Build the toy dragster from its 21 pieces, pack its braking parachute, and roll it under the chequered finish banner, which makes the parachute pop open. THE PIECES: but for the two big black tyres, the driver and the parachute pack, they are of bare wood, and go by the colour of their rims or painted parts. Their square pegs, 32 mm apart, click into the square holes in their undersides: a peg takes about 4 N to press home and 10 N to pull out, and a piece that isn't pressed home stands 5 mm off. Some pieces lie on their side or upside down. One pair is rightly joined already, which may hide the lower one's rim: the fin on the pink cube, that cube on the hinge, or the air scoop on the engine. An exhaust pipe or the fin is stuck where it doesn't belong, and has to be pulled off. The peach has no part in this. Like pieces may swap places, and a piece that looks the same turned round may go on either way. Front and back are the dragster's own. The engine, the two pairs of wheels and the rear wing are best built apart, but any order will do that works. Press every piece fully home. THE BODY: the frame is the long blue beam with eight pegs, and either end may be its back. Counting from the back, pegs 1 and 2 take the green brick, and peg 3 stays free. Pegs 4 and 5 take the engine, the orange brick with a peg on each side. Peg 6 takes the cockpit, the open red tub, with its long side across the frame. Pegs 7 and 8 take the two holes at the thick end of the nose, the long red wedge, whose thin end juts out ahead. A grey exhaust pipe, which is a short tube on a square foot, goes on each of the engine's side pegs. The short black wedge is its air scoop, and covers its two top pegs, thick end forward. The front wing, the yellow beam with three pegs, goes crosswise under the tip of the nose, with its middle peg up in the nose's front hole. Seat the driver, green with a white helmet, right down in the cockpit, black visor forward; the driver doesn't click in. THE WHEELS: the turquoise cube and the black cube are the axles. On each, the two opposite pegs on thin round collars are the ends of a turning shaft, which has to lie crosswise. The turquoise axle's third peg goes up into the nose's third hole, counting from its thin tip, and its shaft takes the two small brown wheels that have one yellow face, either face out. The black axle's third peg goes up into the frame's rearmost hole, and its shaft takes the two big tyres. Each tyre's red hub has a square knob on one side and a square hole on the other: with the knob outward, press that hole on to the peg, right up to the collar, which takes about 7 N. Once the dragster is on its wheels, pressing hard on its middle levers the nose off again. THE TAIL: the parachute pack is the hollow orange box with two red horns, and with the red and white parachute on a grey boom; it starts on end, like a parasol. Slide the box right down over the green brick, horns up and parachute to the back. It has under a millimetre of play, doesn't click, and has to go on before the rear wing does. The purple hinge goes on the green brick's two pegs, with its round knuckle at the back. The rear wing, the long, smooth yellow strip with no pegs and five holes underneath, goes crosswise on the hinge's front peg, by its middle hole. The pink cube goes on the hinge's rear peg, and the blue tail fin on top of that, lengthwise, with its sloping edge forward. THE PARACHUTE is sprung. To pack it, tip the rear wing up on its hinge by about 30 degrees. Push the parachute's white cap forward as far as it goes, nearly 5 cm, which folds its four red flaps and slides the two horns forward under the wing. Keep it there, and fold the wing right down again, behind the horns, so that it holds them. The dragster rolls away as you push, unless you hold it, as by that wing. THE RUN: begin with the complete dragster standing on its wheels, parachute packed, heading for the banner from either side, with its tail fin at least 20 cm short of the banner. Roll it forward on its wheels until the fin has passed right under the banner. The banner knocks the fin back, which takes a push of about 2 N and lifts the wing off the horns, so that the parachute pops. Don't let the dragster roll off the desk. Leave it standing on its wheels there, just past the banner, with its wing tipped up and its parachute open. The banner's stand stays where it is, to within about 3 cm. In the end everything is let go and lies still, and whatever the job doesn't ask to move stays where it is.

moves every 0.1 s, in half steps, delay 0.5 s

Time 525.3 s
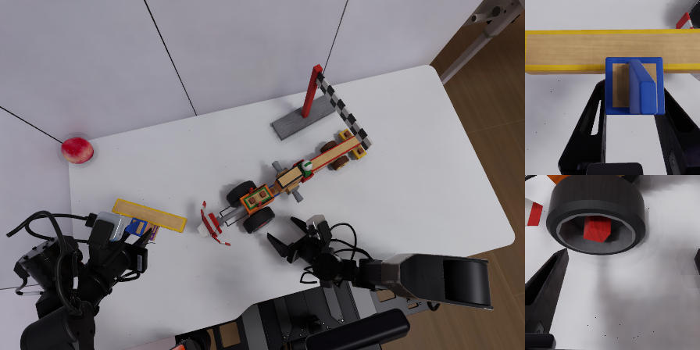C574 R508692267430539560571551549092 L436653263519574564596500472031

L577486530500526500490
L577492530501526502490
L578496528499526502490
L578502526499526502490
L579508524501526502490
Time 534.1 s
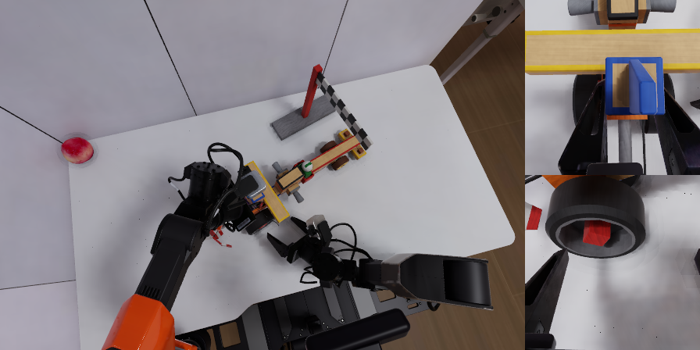C574 R508692267430539560571551549092 L494666281552577536556501417031

L495520495493500504490
L495518495493500504490
L495518495493500504490
L496518495495500504490
L496518493495498504490
L495518495495498504490
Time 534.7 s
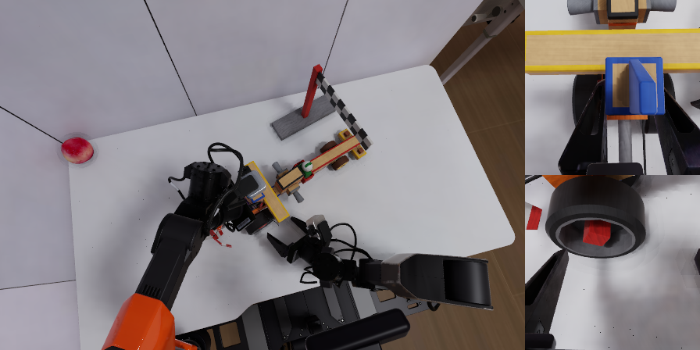C574 R508692267430539560571551549092 L494667281552577536556501417031

L495518495495500504490
L495516495495500504490
L495514495494498502490
L495514495494498502490
L496514495494500502490
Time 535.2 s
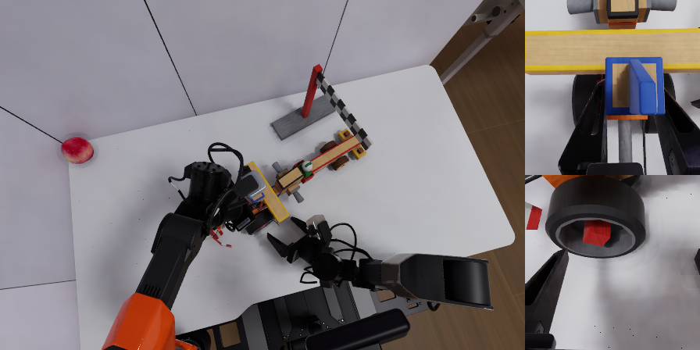C574 R508692267430539560571551549092 L494667281552578536556501417031

L496514495
L497510497
L497510497
L497510497
L497510497
L497510497
L497510497
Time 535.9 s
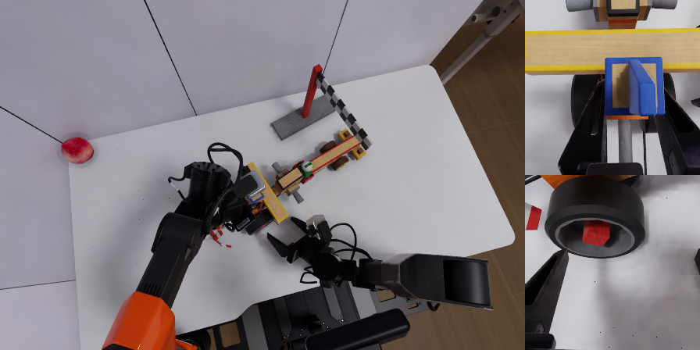C574 R508692267430539560571551549092 L493668281552578535556500417031

L497510497
L497510497
L497510497
L497510497
L501504496499500502490
L505498495501502504490
R502484499506500498500 L501504498499500502523
R506468498512500497500 L498508499496498499523
R504438499517502495482 L500506500497498497519
R502420499523502494482 L504480515509500495500
R498426499518502499490 L505466517515500494500
R495426504518502497479 L499454513515500494500
R494424510520504490480 L493444510515500494500
R493426510519504495489 L491442511517500495500
R491426519519504495500 L483430507517500495500
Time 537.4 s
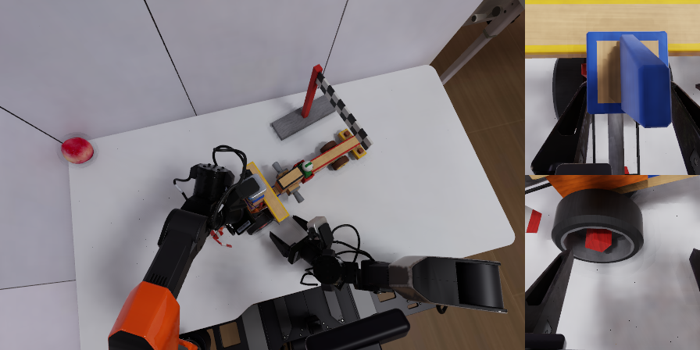C574 R509686267433538564574542552080 L493674278549583527556494417052

R490430530523506487500 L477420498515500496500
R490446530518508491500 L467410493517498493506
R494470524511506495500 L463410487517498493506
R499492517507504494500 L469424492515496496500
R501498510 L476440490515498496522
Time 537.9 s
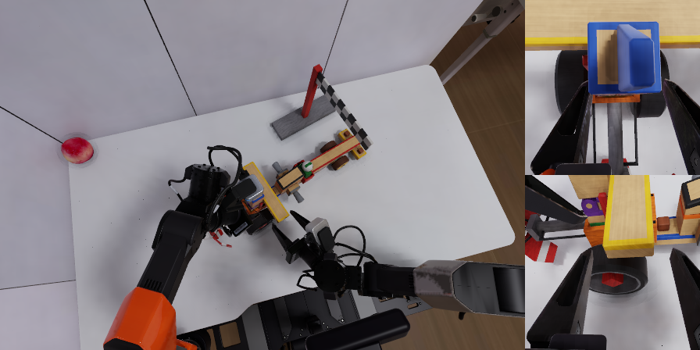C574 R508670269437531572578527556056 L491671276549583527555494417053

R500502506 L479452485515500496522
R499504504 L479460483515498496512
R501504504 L484462486515498496500
R501504504 L487464491513498496500
R501504504 L492468500513498496500
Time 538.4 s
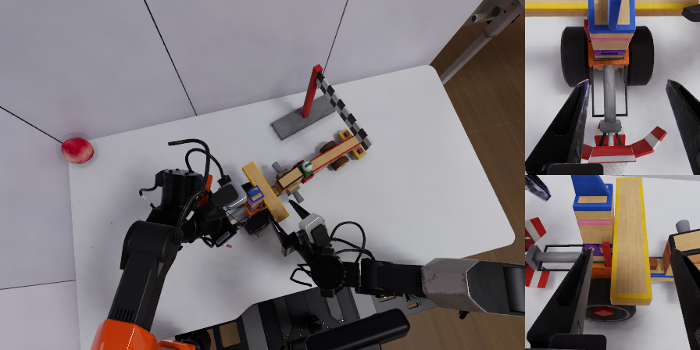C574 R507661274442526577581516556056 L483660271550582527555494417062

R501504504 L494468502513500496500
L494468500513500496500
L492468500514498498500
L492468500516498498500
L494470500516500498500
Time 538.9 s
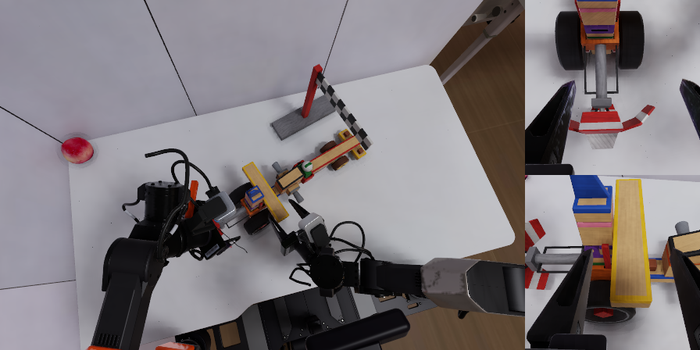C574 R506661274442526577581515556056 L479658265550582528556494417079

L495470505514500498500
L498470509513500496500
L501472512513500496500
L500472515516498498500
L502472514516498498500
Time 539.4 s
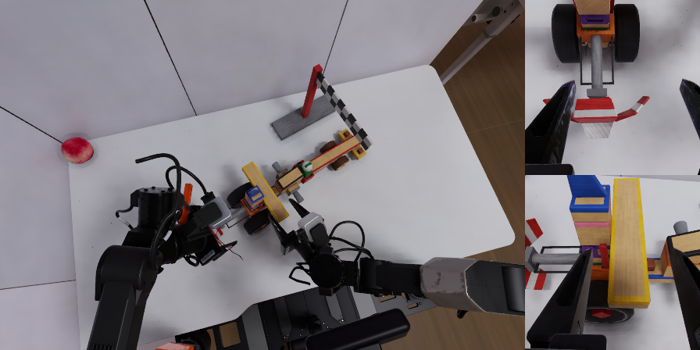C574 R507662274442526578582515556056 L478657262550582528556494417079

L502472514516500498500
L500478508510500497500
L500486506506500498500
L499492504
hold
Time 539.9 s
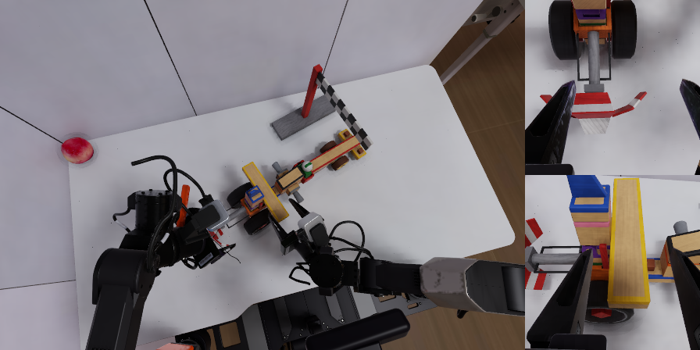C574 R507662274443526578582515556056 L477656262550582528555495417079

hold
hold
hold
R494508500
R485518500500498500500
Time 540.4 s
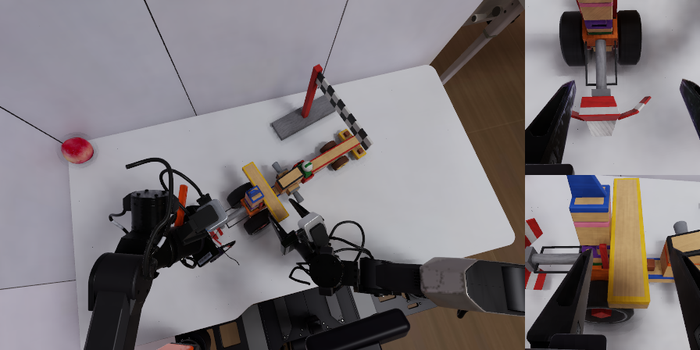C574 R507662274443526578582515556056 L477654263551580532555498417079

R483528507
R483534513
R487532514
R491526511
R495510505500500500460
R499498502501500502460
R498494501501500502460
R498494499501498502469
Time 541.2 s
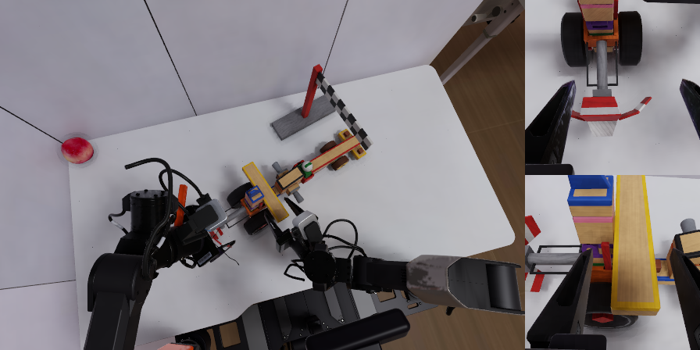C574 R504666276442525577582515556056 L477654263551580532555498417079

R498494499501498502469
R498494501499498502469
R497492497503498497490
R496490493506498492490
R494488493512498484490 L486514502501500498500
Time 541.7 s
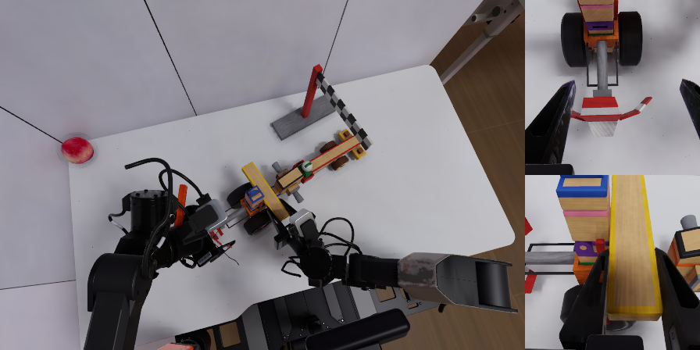C574 R503668277443526578582514556031 L477654263551580532555498417079

R494484493515498479490 L471526502501502498500
R493484491514500482490 L452544493499500496464
R492486492512500484490 L444550486500500494464
R492488492513498486490 L439552482500498494477
R492488492511498487490 L440550477502498493460
R493488491511498487490 L441550475504496491464
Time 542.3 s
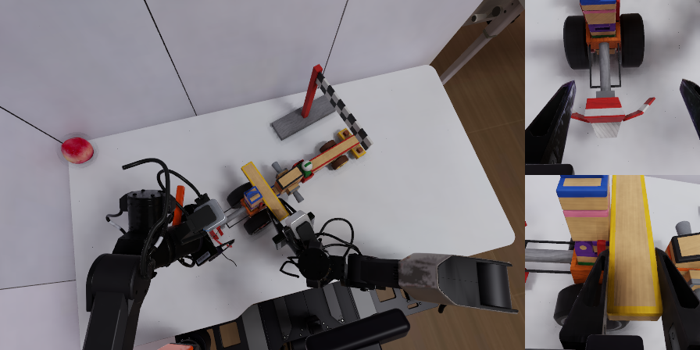C574 R503667277445526579582503557031 L476654263553578533554499416079

R493488491511498487490 L444550472504494491477
R493490491506498492490 L459538478500496494495
R492490492506500492490 L472536483504494491500
R492490492509500489490 L484536486507494490500
R491490490510498491490 L484540481506494492500
